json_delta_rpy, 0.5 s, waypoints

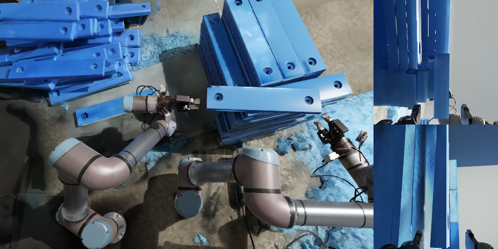R 167 -844 368, 99 9 -14, 15 -3 99, 59. L 389 -370 353, -31 -95 0, 0 0 100, 56. Camera 58 -217 1265, 27 -8 -96, -30 -95 0

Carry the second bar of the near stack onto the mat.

{"right": {"position": {"x": 3.0, "y": -0.5, "z": -11.8}, "rotation": {"roll": -1.2, "pitch": -8.6, "yaw": 2.7}, "grip": 0.66}, "left": {"grip": 0.63}}
